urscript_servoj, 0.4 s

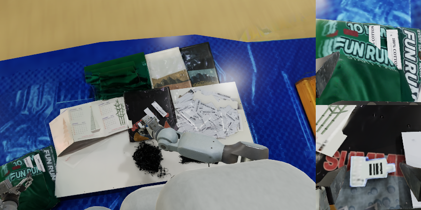R joints -41 74 -43 78 50 -25 30, 426 106 68, 53 36 -77, 56 -83 0, 77. L joints 102 -61 -79 -75 -28 22 29, 204 730 165, 64 28 -72, 40 -92 0, 101. Camera 103 66 1190, 35 -5 -94, -14 -99 0
servoj([-0.7169, 1.2919, -0.7581, 1.3620, 0.8646, -0.4356, 0.5240]) # right
rq_move(61) # right
servoj([1.7834, -1.0703, -1.3731, -1.3167, -0.4883, 0.3772, 0.5131]) # left
rq_move(1) # left

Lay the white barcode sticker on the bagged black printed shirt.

servoj([-0.7254, 1.2547, -0.7454, 1.4600, 0.8787, -0.4773, 0.5691]) # right
rq_move(44) # right
